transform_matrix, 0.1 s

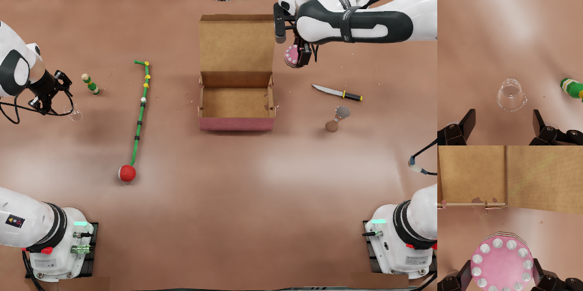R 522 -232 196, 0 -3 -100, 100 0 0, 78. L 400 556 112, -1 -3 -100, 86 -50 1, 76. Camera -121 20 1020, 37 1 -93, -1 -100 -1
right matrix: -0.003 1.000 -0.003 0.522 0.999 0.003 -0.035 -0.232 -0.035 -0.004 -0.999 0.196; gripper: 0.078
left matrix: 0.503 0.865 -0.009 0.400 0.864 -0.503 -0.028 0.556 -0.029 0.007 -1.000 0.112; gripper: 0.076

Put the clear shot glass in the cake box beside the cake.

right matrix: 0.007 1.000 -0.005 0.474 1.000 -0.007 0.002 -0.150 0.002 -0.005 -1.000 0.167; gripper: 0.038
left matrix: 0.487 0.873 -0.001 0.404 0.873 -0.487 -0.002 0.559 -0.002 0.000 -1.000 0.110
